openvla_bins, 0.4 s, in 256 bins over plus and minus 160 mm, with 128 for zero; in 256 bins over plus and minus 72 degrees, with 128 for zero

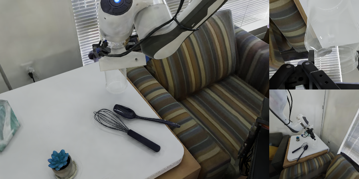R -73 -119 852, -10 22 97, -98 14 -13, 60. Camera 683, 0 -73 -69

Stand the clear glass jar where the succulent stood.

127 139 137 128 128 128 58
